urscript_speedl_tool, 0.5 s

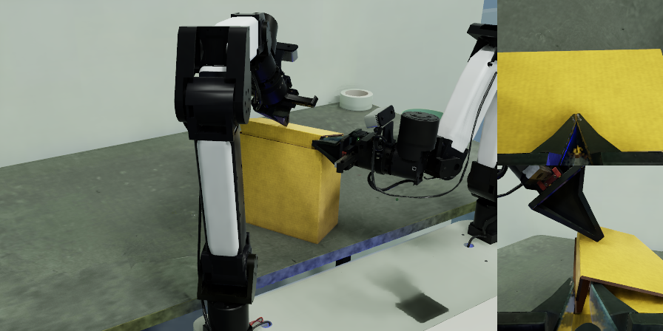R 131 384 1035, -84 -1 54, 54 1 84, 10. L 70 361 1092, 33 79 52, 84 1 -55, 0. Camera 592, 0 38 92, 100 0 0

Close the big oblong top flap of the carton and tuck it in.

speedl(in_tool([0.002, -0.001, -0.001, 0.00, 0.00, 0.01]), a=5) # right
rq_move(247) # right
speedl(in_tool([0.001, 0.000, -0.001, -0.01, 0.01, 0.01]), a=5) # left
rq_move(255) # left
